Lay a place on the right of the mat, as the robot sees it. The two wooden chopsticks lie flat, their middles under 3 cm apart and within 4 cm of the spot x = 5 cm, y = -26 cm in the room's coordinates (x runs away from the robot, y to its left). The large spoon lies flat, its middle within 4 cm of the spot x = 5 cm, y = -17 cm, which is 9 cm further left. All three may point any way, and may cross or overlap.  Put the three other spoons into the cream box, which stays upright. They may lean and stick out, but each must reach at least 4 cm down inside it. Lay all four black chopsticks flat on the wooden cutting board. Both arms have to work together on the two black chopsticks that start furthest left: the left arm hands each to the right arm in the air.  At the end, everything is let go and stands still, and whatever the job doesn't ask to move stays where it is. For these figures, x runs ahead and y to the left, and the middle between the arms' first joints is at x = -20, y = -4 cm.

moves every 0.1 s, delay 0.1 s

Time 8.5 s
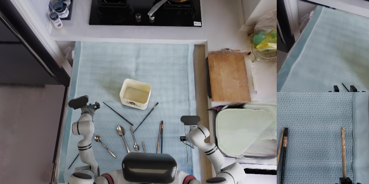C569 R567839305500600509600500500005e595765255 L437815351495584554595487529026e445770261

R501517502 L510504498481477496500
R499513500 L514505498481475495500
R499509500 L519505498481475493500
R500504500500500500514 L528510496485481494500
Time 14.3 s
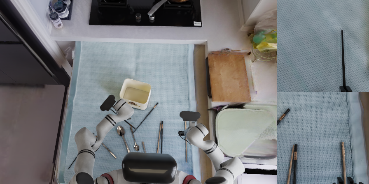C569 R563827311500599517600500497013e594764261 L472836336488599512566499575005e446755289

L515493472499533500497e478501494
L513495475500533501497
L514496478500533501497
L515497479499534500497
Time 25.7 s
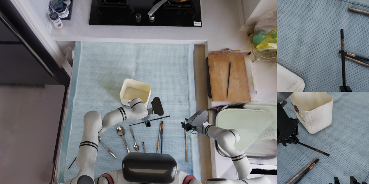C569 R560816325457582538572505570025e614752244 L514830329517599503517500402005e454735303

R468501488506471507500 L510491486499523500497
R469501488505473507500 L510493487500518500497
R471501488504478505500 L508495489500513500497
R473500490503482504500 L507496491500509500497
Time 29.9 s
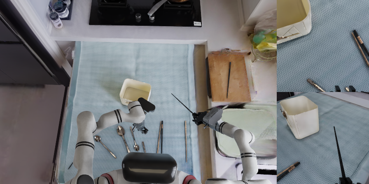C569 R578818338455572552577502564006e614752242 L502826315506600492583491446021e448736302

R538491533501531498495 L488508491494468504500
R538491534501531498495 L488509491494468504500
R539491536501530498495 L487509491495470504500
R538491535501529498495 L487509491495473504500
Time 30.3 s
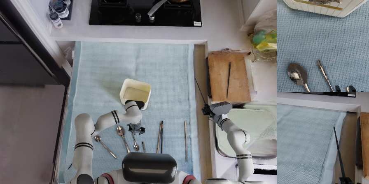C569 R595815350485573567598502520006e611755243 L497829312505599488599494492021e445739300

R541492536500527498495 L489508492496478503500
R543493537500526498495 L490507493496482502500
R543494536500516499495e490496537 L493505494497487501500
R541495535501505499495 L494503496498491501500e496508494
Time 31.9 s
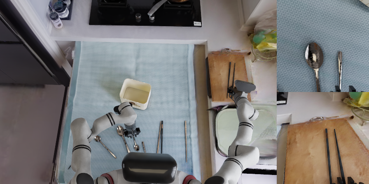C569 R638821378514573567598501478014e604747276 L491833309505598483596500528021e441744297

hold
hold
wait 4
R499492499 L498502505
R498484498 L497505509
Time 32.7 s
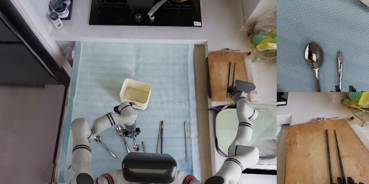C569 R638821379514573567598501478013e605747275 L491833309505598483596500528021e441744297

R488479486498499499500 L496511512501499501500
R477478474496498499500 L497516513501498500500
R466489461492495499500 L497518510
R460498454490495500500 L498518506
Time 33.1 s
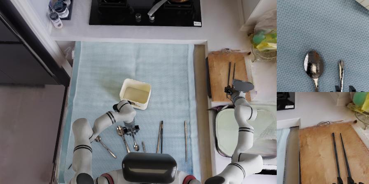C569 R629812373512575565598501480013e608750267 L490838313506598483596499529021e443745297

R455503452489495500500 L500515502
R454504453489494500500 L499512501
R454505454489494500500 L499508501
R454504454489494500500 L499506500
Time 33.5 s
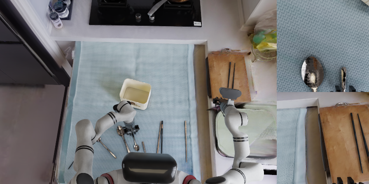C569 R609812356507583555599500488013e608754259 L490844314506598483596499530021e445747296

R457503458490495501500 L499504500500500501490
R461502462492496501500 L499503500500500501490
R468502469494497500500e488510498 L499502501500501501494
R473502474495497500500e488510498
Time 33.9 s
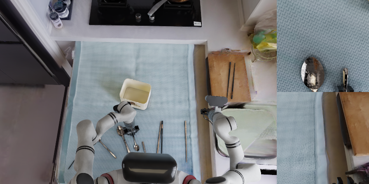C569 R591812340502590544600500495013e606756258 L489845314505598483595500530012e446747295

R481502482497498500500 L500500501500500500489
R488501488 L500500501500500500489
R496501494 L500500501501500500495
R499501498 L500500501501500500495
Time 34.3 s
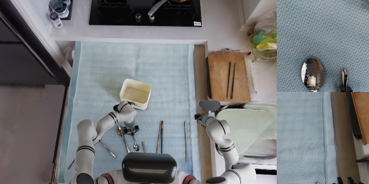C569 R584813334501591542600500497013e603759257 L490846314505598483596500530007e447747295

L499500500500500500495
L498500500
hold
hold
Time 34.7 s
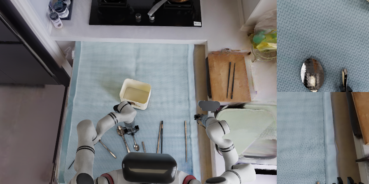C569 R583813334501591541600500497013e603759257 L490846314505598483596500529007e446747296

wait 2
L500491501
L500481501
L500465510505502500495
L500453518510505501495
L499448531517508502495
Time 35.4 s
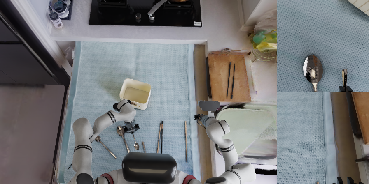C569 R584813334501591541600500497013e603759257 L490835316505599487596499528007e443743298

L499447538521510502495
L499448542523511502495
L498450544524511502495
L499451544524511502495
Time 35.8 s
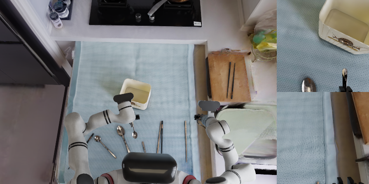C569 R584813334501591541600500497013e603759257 L490814331504599516599494513007e437734301

L499451543525511503495e491488502
L500452544525511503495e491491500
L501454545524511502495
R494502494499500500509 L499458551523511502495
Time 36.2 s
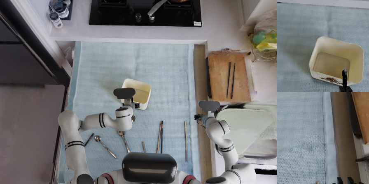C569 R584813334501591541600500497013e603760257 L491794349507587549600495495007e433728303

R488504489498501500509 L500462554522510502495
R474509478496501501500 L499482558518508501495
R465512471494501501496 L500501560514506501495e497517493
R456516463491501501500 L498532541507502500495e505531491
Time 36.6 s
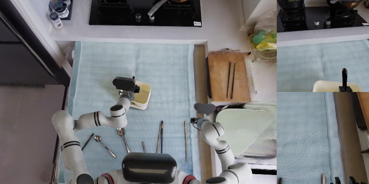C569 R576816327502593537600500495021e599762258 L492783372514570570598500480007e429727301

R453517460490502501500 L503554520
R449517458489502501500 L503561505
R449516459488502501500 L503554501
R449516459488502501500e471504512 L503547499
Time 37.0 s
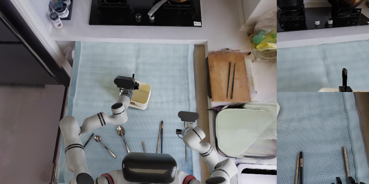C569 R557823311502598522600500491018e587767260 L492802382515567573598500480007e432739297

R449517458489502501500e474502511 L502542498
R454516461490501501500 L503532498
R457514464491501501500 L503527498
R464511471494501501500 L503518499
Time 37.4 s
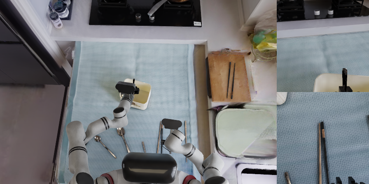C569 R537830296501600507599500487018e575769263 L492818381515567573598500480007e435747294

R469509475495500501500e487498506 L502514499
R480506484497501500500e496496511 L502506500500501500514
R487504490 L501502499500501500511e500494505
R494502496 L502500499500501500509e500493505
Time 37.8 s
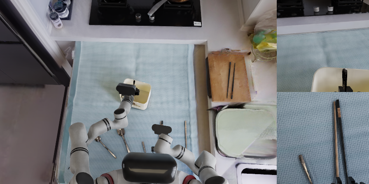C569 R527833287501600501599500485018e569769265 L492822381516567573598500479012e437749293

R497500499 L502499501
L502499500
hold
hold
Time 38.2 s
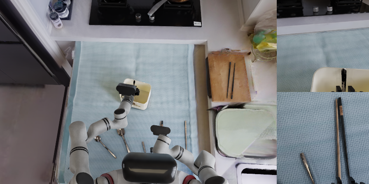C569 R526834286501600501599499485018e568769265 L492822381516567573598500478017e437747294

hold
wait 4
R499507503 L500493499
R499513507499499501500 L500485497
R501520507e510495510 L497470491498499501500
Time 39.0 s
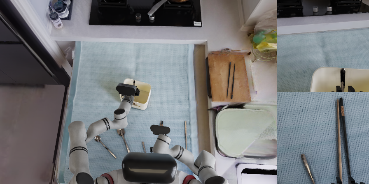C569 R525835287500600500599500486018e569769265 L492820380516567572598500478017e435746294

R501523506e511494512 L494459485495499501500
R502521504 L486461471492499501500
R501517502 L478469457489498502500
R501512500 L471489448486498503500
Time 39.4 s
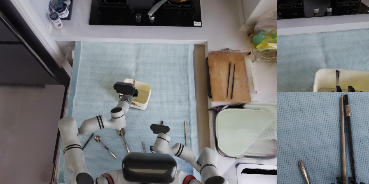C569 R525844290499600500599501486018e572767268 L489806370515574566598499479017e427737297

R501508500e507493513 L468502447485498503500
R501505499500500499491e508491517 L465513446484498503500
R503503502500499499491 L465516448485499503500
R504503501500500499495 L466519454487498503500e478505480
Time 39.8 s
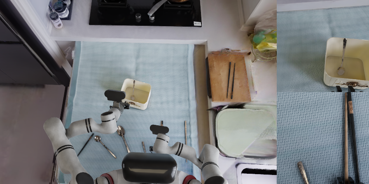C569 R525846289499600500599501486011e574765271 L476807349510587549598499481017e417731294

R502502500 L469519459489498502500e480509478
R502501500500500500493e505492512 L476517467492498501500
R502500500500500499493e506490515 L479514473494499501500
R503500500500499499495 L486510482496500501500
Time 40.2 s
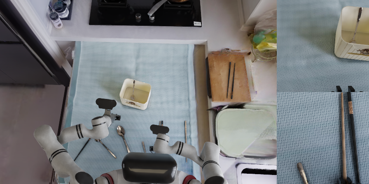C569 R525847289499600500599501486006e575764273 L465814334506593537599500483017e409732287

R501500500500500500495 L490507487
R501500500500500500495 L496503494
Re502496505 L498501498
Re502496505
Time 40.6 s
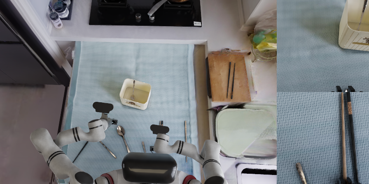C569 R525847289500600500599500486006e576763275 L461817329505594534599500483017e406733284

hold
hold
hold
R501492500
R502483500
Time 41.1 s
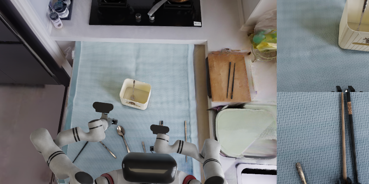C569 R525846290500600500599500487006e577762276 L461817329506594534599500483017e406733284

R519476501500499500495 L498503495498497499500
R536472502500497500495 L496505490496494498500
R554483503500497498495e548484499 L492510481492487497500
R559494503500496498495e552483491 L489513475489481497500
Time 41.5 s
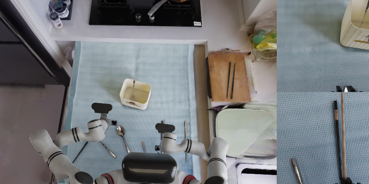C569 R534837290499600500599501490006e585758277 L460818327505595531599498490017e406733283

R556502502500496499495 L489516470486476496500
R550505502500498500495 L490516469484473494500
R540510501500499499495 L489516468483472494500
R533515501500499499495 L489516468484472494500e499515485
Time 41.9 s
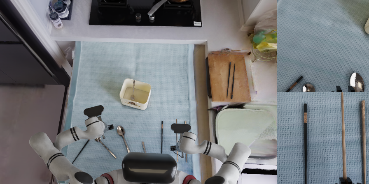C569 R554837290499600500600501496006e603753270 L455824316503599513596493527017e405737280

R520518500 L491515470485474495500e498515483
R514519500 L491514470486476495500
R505514500 L493512475489481496500
R501510500 L493511478491485497500
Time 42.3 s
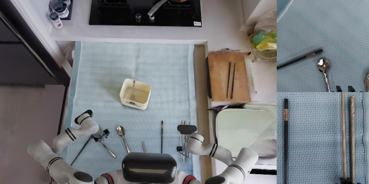C569 R562844290500600500600500497006e608752265 L450830304508600494580497560017e404741274

R499505499500500500514e497505496 L496508484494490497500
R499502499499500500508 L498505489496494498500
R500500499499500500505 L499502495498497499500
hold
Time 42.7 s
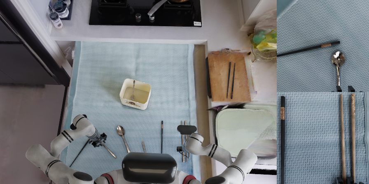C569 R562846290500600500600500497014e607753264 L448832299512599488572500570017e402742270

hold
hold
hold
hold
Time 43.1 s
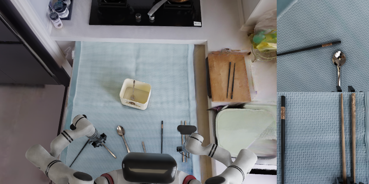C569 R562846289500600500600500498014e607753264 L448833298512598488571500570017e402743270

R500494501 L498507501
R500487501 L495513502
R500476513503500500500 L495520501
R500468522505500500500 L497523501500499500500
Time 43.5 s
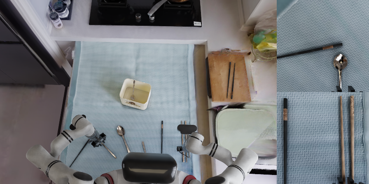C569 R562842290500600500600500497014e608751266 L446836299512598488571500571017e403744270

R501469534509500500500 L500520500
R501474539510500500500 L501517499
R501481536509500500500 L501512499
R500486530507500500500e498499505 L500508499
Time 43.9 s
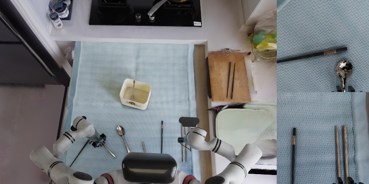C569 R563830303500599511600500497014e609747270 L446843300513598488570500571017e405747269

R500491521504500500500e497501503 L500504500500501500493
R500495514503500500500 L500503499500501500493
R499498506 L501502499500500500495
R500499503 L501502499
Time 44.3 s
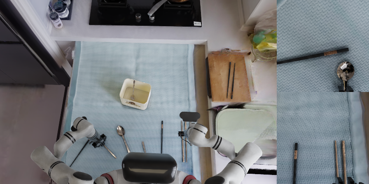C569 R563827311500599517600500497014e609746272 L446845300513598488570500571011e405747269

L500502499500500500491
L500501500500501500491
L500501500500501501493
L500501499500500501493
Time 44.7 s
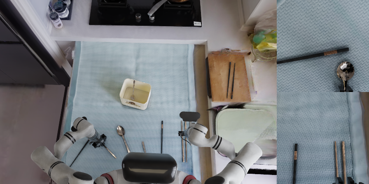C569 R563827311500598517600500497014e609746272 L446845299513598488570500571009e405748269

L500501499500501500493
hold
hold
hold
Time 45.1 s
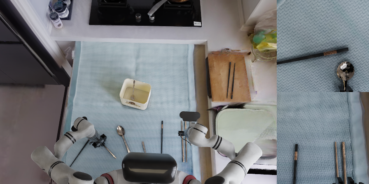C569 R563827311500598518600500498014e609746272 L446845299512598488571500571009e405748269

hold
L500492500
L500482501
L506466510504504501493
L511456519508508502493
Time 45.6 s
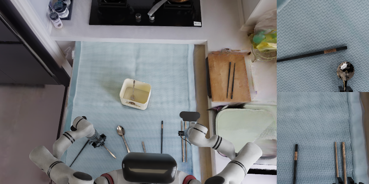C569 R563827311500598518600500498014e609746272 L446840300512599488571500571009e404746270

L519453531513513503493
L522455537515516504493
L526457542517519504493
L525460543518519505493e515492527
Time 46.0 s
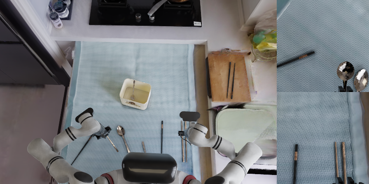C569 R563827311500598518600500498014e609746272 L455822312508600504583491555009e405739277

L527461543519519505493e516494525
L529462542520520505493
L528463541520521505493
L527463540520521505493
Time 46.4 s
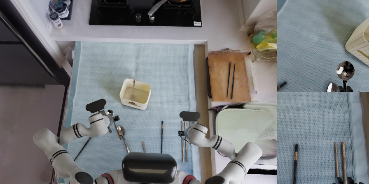C569 R563827311500598518600500498014e609746272 L466807328507595529595485527009e411735287

L528462541520520505493
L528462542519520505493
L530463543519520504493
L529464544519519504493e508495508
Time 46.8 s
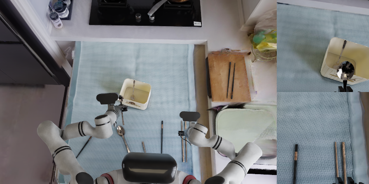C569 R563827311500598518600500498014e609746272 L479792345514584552599487493009e415730293

L531468546517517504493e511498509
L535471548516516503493
L536490549513513502493
L534510548510510501493
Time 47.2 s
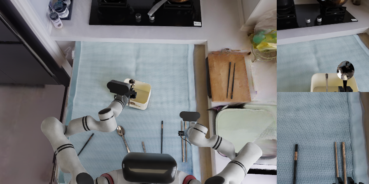C569 R563827311500598518600500498014e608746272 L492780364525571566595497468009e420729297

R495501496499501500509 L525537533505505501493
R490502492498501500509 L518551521
R478505482497499500500 L511557510
R470506476496499500496 L507551507e517533487
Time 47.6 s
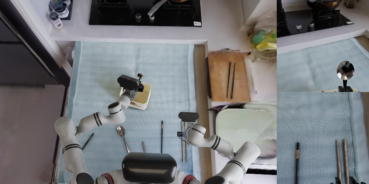C569 R560828309501599516600500496021e606748273 L500796377528567569593500462009e429738297

R460508468493500500495 L505544504e515529487
R455509465492500500500 L505540502
R456508466493499501500 L504530503
R462507470494499501500 L504525502
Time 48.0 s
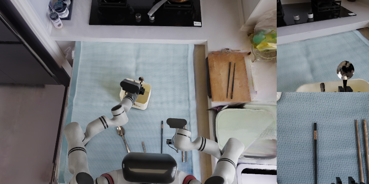C569 R545831297500600507600500495018e594754277 L502813379528567569593500462009e434748293

R470506476495500500500e470514499 L503517502
R475505480496500500500e474511499 L503513500
R483503486 L502506500500501500514
R489502491 L502502499500501500508
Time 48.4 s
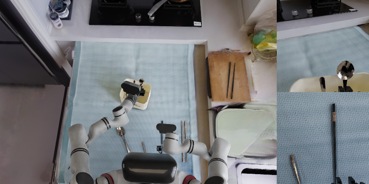C569 R533833289499600501600501495018e584759277 L502820380528567569592500462009e437750291

R495501496 L501500500500500500505
R498501498
hold
hold
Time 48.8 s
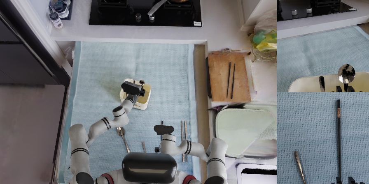C569 R531834287499600501600501495018e582760277 L502820380529567569592500461016e437750291

hold
hold
hold
hold
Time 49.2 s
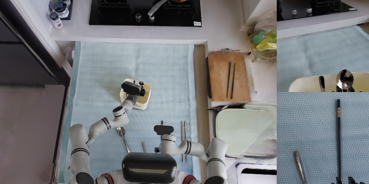C569 R531834287499600500600501495018e582760277 L502820380528567569592500462016e437750291

R501506503502500499500 L500491498
R501512507504500499500 L499484496
R499519506505500500500 L492471489497499500500
R499523504506501501500 L484464481494497501500
